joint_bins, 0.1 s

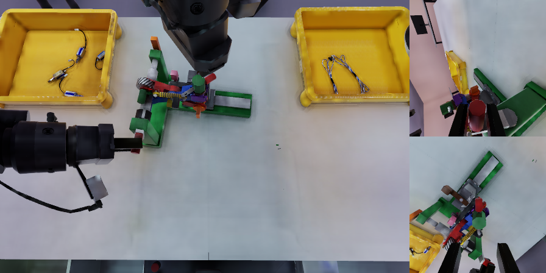R joints -104 -30 65 -77 -82 94 37, 386 18 262, 0 -1 -100, -83 -56 0, 40. L joints -13 67 -27 -107 126 40 -77, 261 146 148, 16 -86 -48, 4 49 -87, 18. Camera 143 3 602, 29 0 -96, 1 -100 0

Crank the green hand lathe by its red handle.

128 128 128 128 128 128 128 229 130 127 131 130 130 132 136 0
